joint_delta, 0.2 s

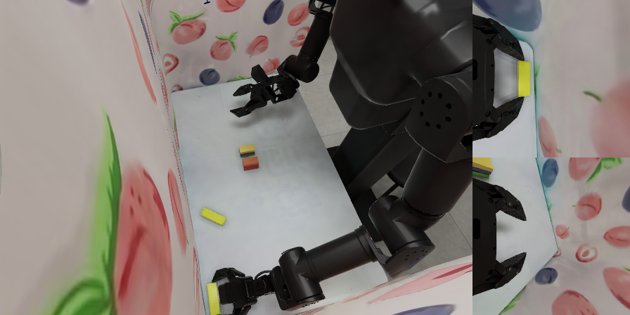R joints 33 -37 34 -94 -40 -29 -45, 246 -337 89, 78 -32 -53, -38 -93 0, 85. L joints -3 20 -5 -63 16 15 -8, 471 354 -1, 71 -4 -71, -6 -100 0, 93. Camera 400 387 972, -12 -47 -88, -97 24 0

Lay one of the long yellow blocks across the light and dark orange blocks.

R500500500500500500500501 L500498500502500499503483
